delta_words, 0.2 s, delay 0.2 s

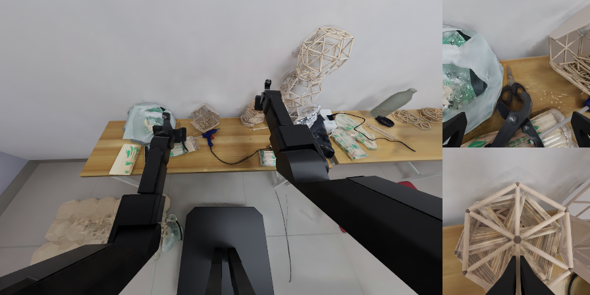R 224 490 546, 8 82 57, 99 -1 -11, 4. L -244 502 400, -7 51 85, 99 13 1, 99. Base. Camera 659, 0 87 50, 100 0 0

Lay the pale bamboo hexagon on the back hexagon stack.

R left 6 down 2 near 1 tipleft 2 close 4 L right 0 B500500500
